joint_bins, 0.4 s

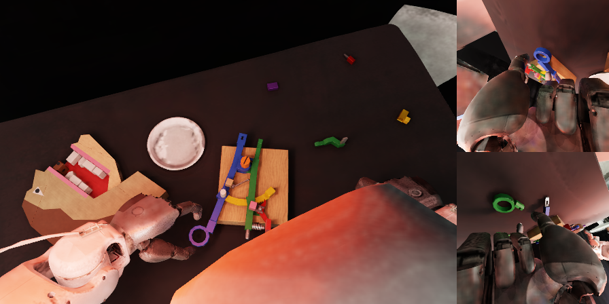R joints -37 -76 72 128 -121 -23 -39, 242 -265 51, 17 22 -96, -90 43 -6, 31, tips -54 -73 197, -50 -112 198, -28 -77 96, -8 -81 89, 9 -88 81. L joints 98 -58 -44 109 -93 -15 9, 318 90 81, -23 -42 -88, 87 -49 1, 53, tips -60 61 197, -57 125 198, -29 79 95, -10 81 92, 9 87 82. Camera 186 62 801, 34 -14 -93, -37 -93 0

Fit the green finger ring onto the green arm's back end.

119 132 135 125 127 125 129 89 128 128 128 128 128 128 128 128 128 128 128 128 128 128 128 128 128 128 128 128 128 128 143 128 128 128 128 128 128 128 128 128 128 128 128 128 128 128
